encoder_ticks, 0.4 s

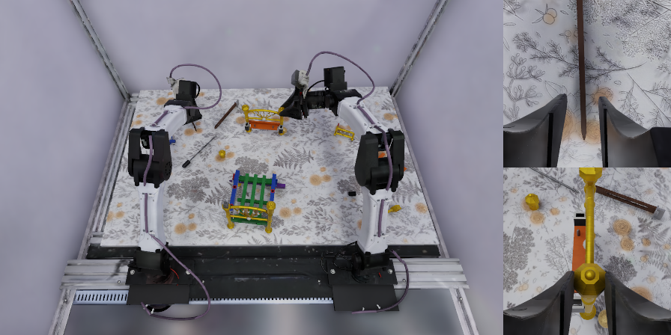R joints 8 126 107 -24 -66 -45, 502 -82 183, 16 95 -27, 99 -15 8, 25. L joints -8 135 108 -22 -18 -25, 587 272 46, 66 22 -71, 38 -92 7, 28. Camera -180 10 949, 51 2 -86, 0 -100 -2
2143,3477,3261,1774,1300,1539,25,1960,3581,3275,1798,1846,1767,28

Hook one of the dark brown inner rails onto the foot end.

2144,3499,3259,1764,1284,1560,0,1950,3599,3294,1853,1767,1783,29
